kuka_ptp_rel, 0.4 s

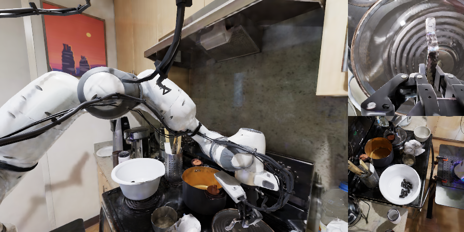R joints -14 41 -10 -90 8 129 2, 641 -267 66, -2 2 -100, 50 87 0, 14. Camera 145 -452 518, 64 75 -12, 76 -65 0

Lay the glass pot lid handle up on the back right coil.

PTP_REL {A1 -0.03, A2 0.61, A3 0.06, A4 -0.29, A5 -0.02, A6 1.12, A7 -0.20}
GRIP(0.3)
